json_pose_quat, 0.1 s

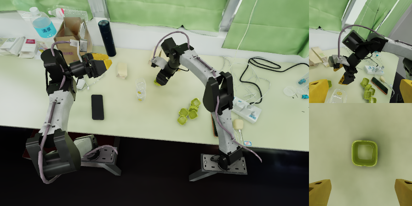R 419 1 87, 13 30 -95, 90 -43 -2, 71. L 297 233 334, 49 -87 0, -74 -42 52, 78. Camera -161 25 852, 48 1 -88, 7 -100 2
{"right": {"position": [0.419, 0.001, 0.087], "rotation": [0.093, -0.836, -0.524, -0.134], "gripper": 0.071}, "left": {"position": [0.297, 0.233, 0.334], "rotation": [0.507, 0.685, -0.178, 0.492], "gripper": 0.078}}

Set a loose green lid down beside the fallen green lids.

{"right": {"position": [0.428, 0.007, 0.069], "rotation": [0.088, -0.843, -0.514, -0.132], "gripper": 0.070}, "left": {"position": [0.296, 0.233, 0.334], "rotation": [0.506, 0.685, -0.178, 0.492]}}
